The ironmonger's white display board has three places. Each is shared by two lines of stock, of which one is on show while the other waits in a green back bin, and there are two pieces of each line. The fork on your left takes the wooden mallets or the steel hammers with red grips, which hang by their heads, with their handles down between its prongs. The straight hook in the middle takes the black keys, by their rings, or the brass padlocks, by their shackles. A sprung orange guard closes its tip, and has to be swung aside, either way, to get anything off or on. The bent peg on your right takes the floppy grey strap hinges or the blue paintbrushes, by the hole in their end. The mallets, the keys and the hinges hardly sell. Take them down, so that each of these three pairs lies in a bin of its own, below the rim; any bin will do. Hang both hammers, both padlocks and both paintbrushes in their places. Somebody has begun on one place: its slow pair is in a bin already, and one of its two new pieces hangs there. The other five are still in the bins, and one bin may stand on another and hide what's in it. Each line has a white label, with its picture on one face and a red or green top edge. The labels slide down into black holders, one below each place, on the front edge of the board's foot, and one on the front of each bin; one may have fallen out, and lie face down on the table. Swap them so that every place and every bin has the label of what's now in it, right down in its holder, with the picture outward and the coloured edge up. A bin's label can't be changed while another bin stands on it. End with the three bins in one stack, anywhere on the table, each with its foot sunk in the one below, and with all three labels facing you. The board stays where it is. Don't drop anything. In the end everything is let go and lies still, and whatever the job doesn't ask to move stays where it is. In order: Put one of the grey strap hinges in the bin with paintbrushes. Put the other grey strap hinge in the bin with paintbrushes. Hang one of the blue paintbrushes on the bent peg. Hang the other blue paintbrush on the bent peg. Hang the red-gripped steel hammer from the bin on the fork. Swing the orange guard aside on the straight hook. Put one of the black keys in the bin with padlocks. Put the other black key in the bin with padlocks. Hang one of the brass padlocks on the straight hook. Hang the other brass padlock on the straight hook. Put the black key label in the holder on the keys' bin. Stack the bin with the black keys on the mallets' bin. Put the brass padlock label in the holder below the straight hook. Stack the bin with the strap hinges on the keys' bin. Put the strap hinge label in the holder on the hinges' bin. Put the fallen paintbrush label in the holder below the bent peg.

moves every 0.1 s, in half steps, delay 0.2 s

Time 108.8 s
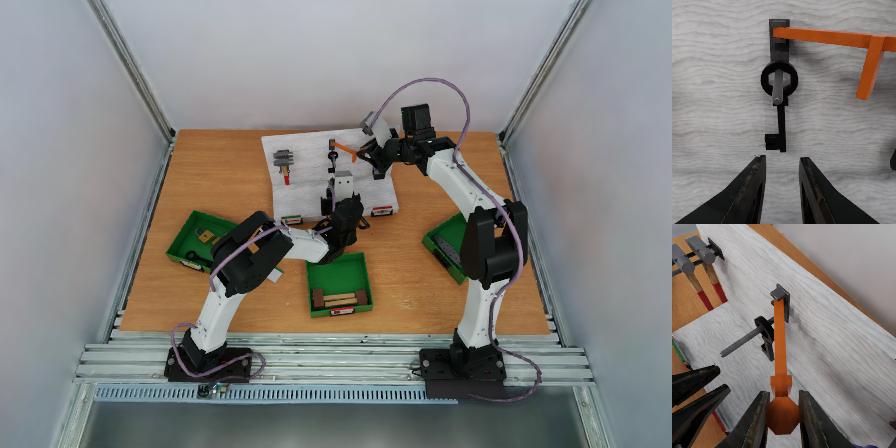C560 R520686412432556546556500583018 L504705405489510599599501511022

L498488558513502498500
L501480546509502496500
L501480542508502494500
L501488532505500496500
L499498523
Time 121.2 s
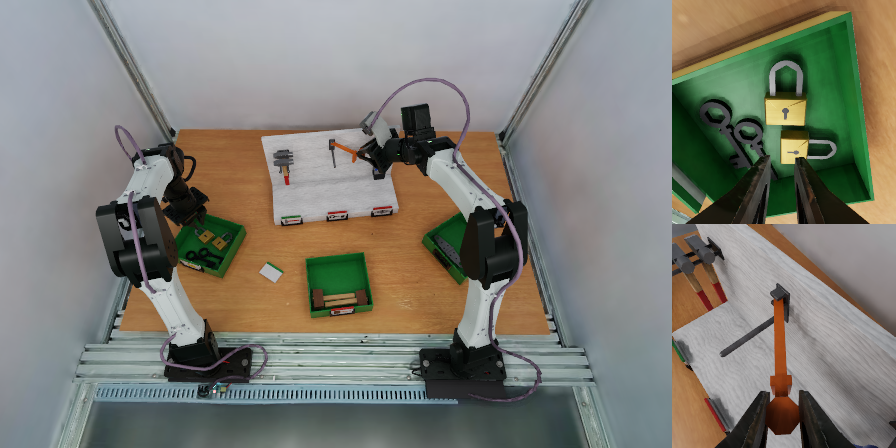C560 R520686412432556546556500583018 L411720374507600493563502577022

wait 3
L497526510506500501500
L496552518508502501500
L496574515508502501500
L499588506503502500500
L500580500
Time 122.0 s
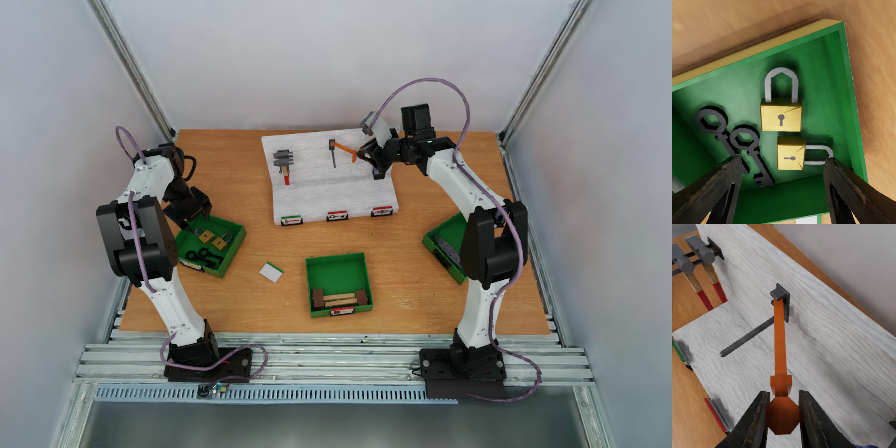C560 R520686412432556546556500583018 L411722376506600494564500577050

L500566500502500499500
L500552500
L499544496500500500500
L501534492
L500526490
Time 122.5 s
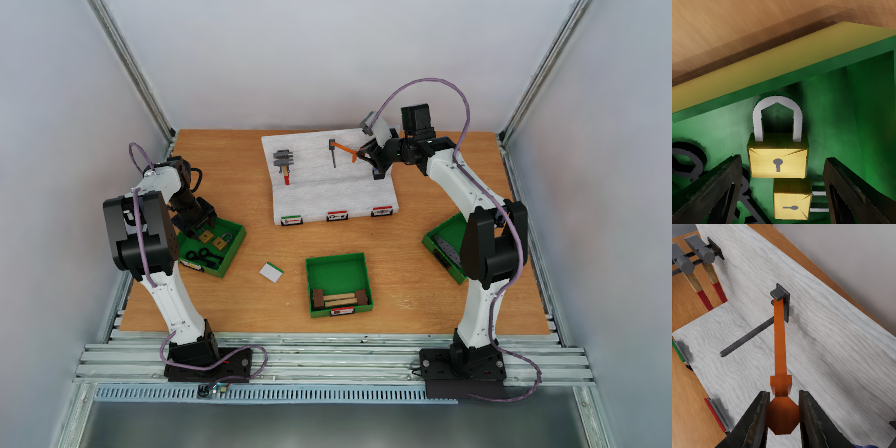C560 R520686412432556546556500583018 L411733375507600493564501577050

L502518489
L500516490
L501514492
L501514492
L502514489
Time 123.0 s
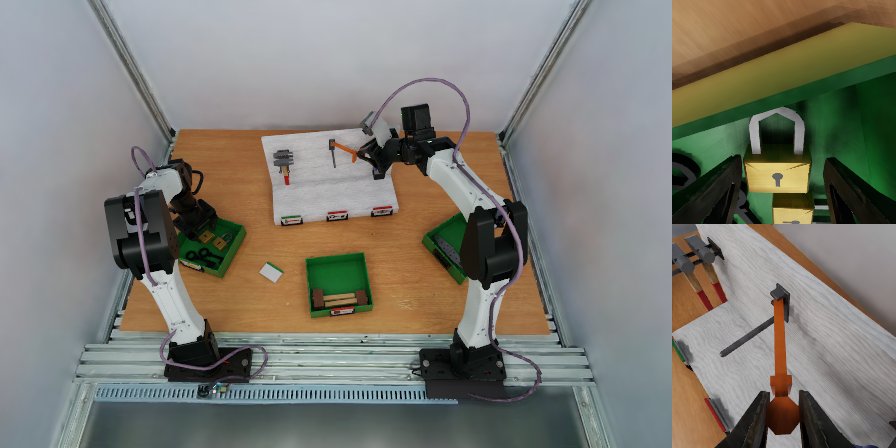C560 R520686412432556546556500583018 L411735375507600493564501577050

L501510492
L499504496
hold
hold
L500502497500500500460
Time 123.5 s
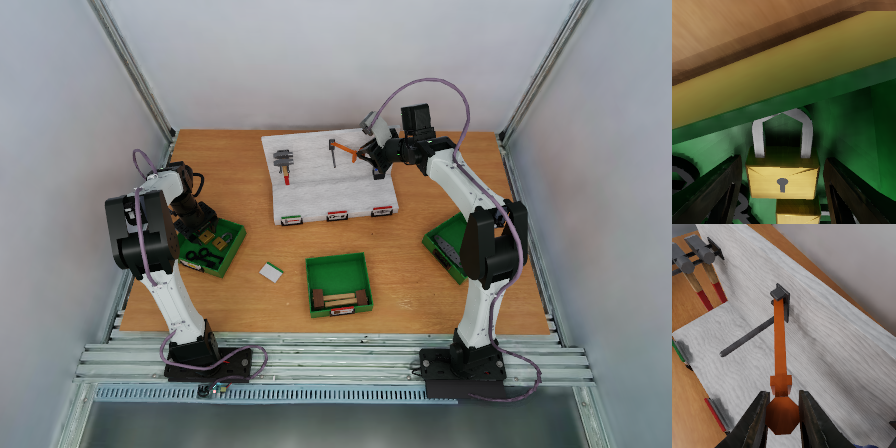C560 R520686412432556546556500583018 L411737374507599493564501577050

L500502497498500501460
L499502498498500501464
L498502497498500501465
L498502497497500500465
L498502497497500500465
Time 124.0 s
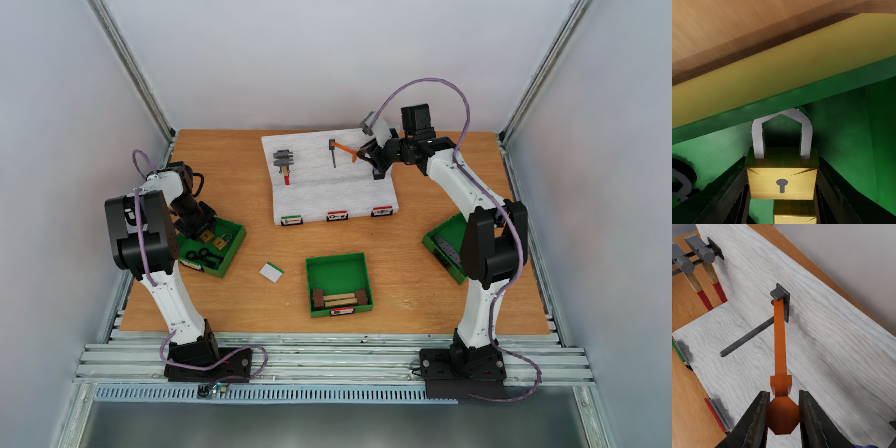C560 R520686412432556546556500583018 L411737375507600494564500577036

L499502496
hold
L499470496
L500438497
L502404496498500501490
L504374505
L548370512529510513490
L597374504550518525490
L642388501568526532490
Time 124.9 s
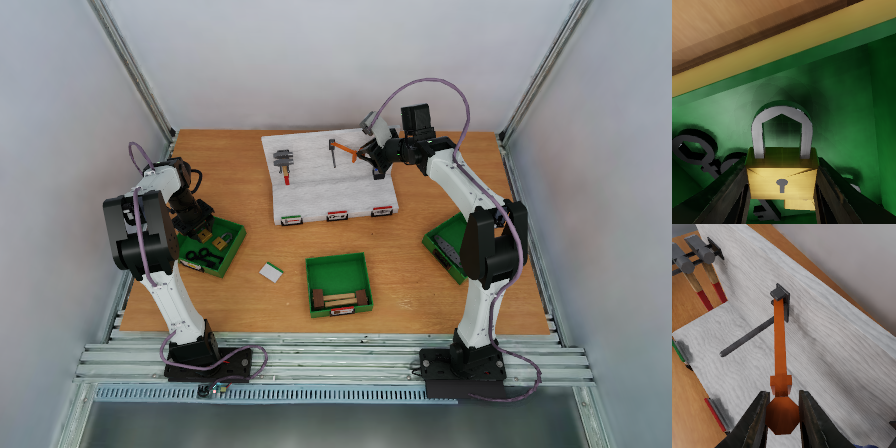C560 R520686412432556546556500583018 L411731373507599489564504576036

L662402516579528534490
L649420542586522534490
L637430559588516532490
L636432572592512532490
L639426579596512529490
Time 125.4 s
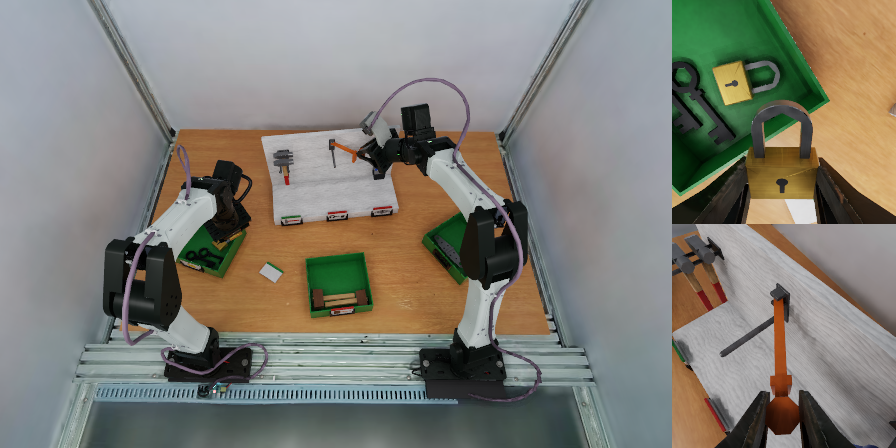C560 R520686412432556546556500583018 L439716368490597521582496557036

L644420586599514527490
L645416590601514523490
L648424598599514524490
L648432598598514523490
L651430603598518523490
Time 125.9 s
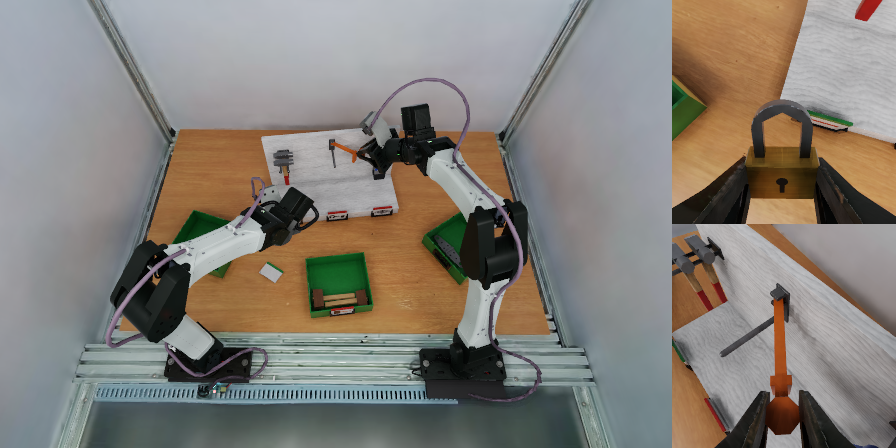C560 R520686412432556546556500583018 L467712375481575563594494535036

L655418605600520521490
L641410598593518516490
L629404589586516509490
L600394580573510499490
L579384578562506490490
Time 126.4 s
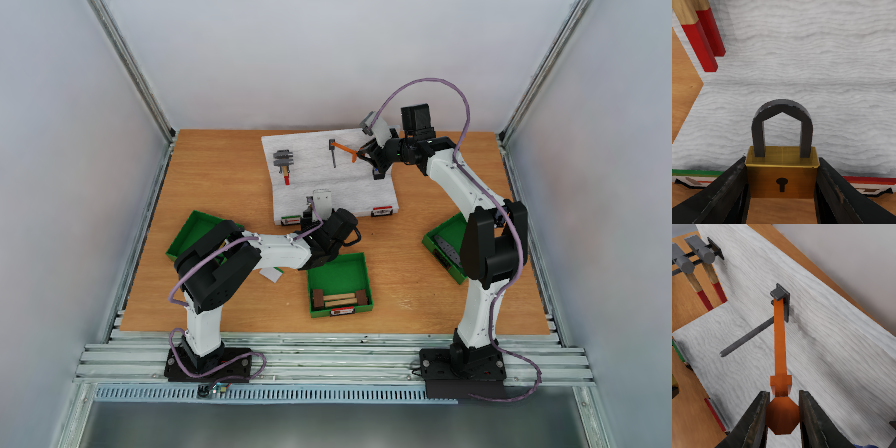C560 R520686412432556546556500583018 L492717389484540590599507514036

L554378567549500482490
L535384559538498477490
L519402543531496478490
L512420531525496480490
L514434519520498480490
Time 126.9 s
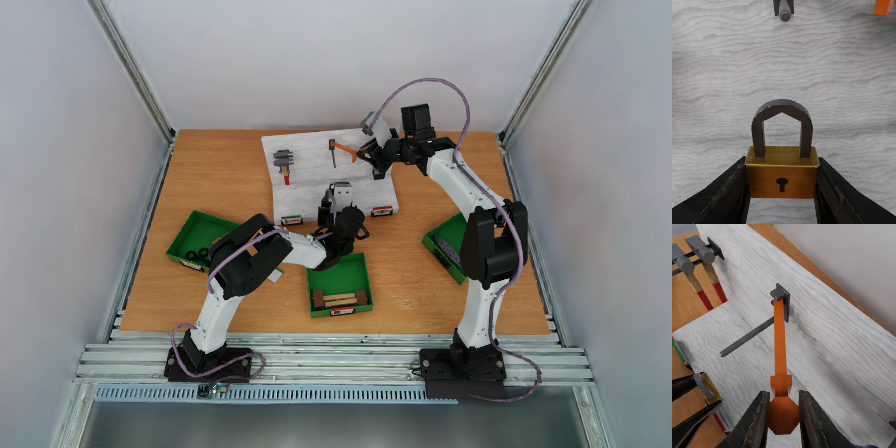C560 R520686412432556546556500583018 L502711400488519597599510510036

L519436516519500481490
L519436516517500480490
L518434514519500479490
L517440513517498480490
L511452509514498485490
